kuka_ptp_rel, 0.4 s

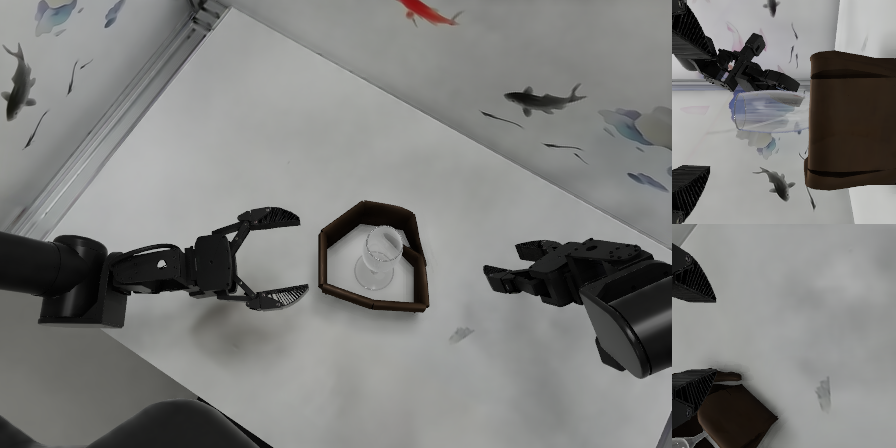R joints -71 -43 97 -88 121 -41 -20, 458 -132 138, 9 42 -90, -89 44 11, 60. L joints -12 58 -83 -81 -150 63 -9, 289 134 215, 65 -76 0, 76 65 0, 92. Camera 171 10 963, 23 14 -96, 53 -85 0

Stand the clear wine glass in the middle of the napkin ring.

END
